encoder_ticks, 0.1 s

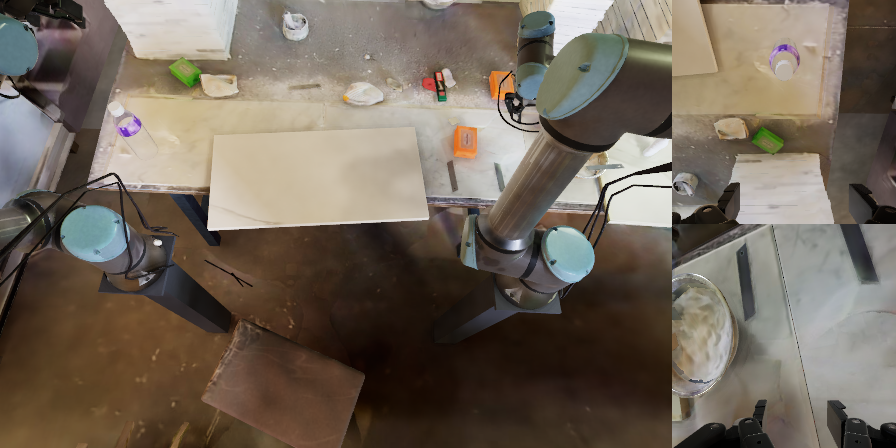R joints 79 -79 121 -131 -111 2, 465 -557 75, -9 -35 -93, 21 91 -36, 53. L joints 72 -127 112 -103 -81 -16, 372 561 424, 48 0 -88, 0 100 0, 88. Camera -311 -25 1015, 41 1 -91, 4 -100 1
2945,1148,3425,558,781,2074,53,2868,604,3322,877,1121,1866,88

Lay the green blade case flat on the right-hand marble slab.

3026,1245,3299,583,900,2056,54,2868,604,3322,877,1121,1866,88
